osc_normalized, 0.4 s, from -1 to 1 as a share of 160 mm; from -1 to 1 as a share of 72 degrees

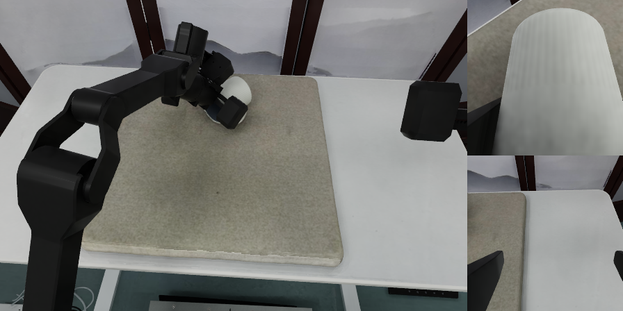R 354 -249 327, 79 -1 -62, -1 -100 1, 86. L 581 81 88, 53 -39 -75, -64 -76 -6, 77. Camera 51 16 609, 58 4 -81, 9 -100 1

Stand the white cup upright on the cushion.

[0.000, 0.000, 0.000, 0.000, 0.000, 0.000, -1.00, 0.013, 0.005, 0.143, 0.380, -0.195, -0.346, -0.66]
